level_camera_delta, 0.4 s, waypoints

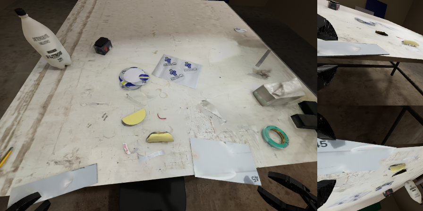R 415 469 -40, -63 43 64, 5 -80 60, 74. L -367 510 -92, 51 37 78, 13 86 -49, 47. Camera 520, 5 86 50, 100 -6 0

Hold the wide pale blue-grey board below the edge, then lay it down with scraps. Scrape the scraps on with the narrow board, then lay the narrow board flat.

R521518478517497499499 L499500499512502502499
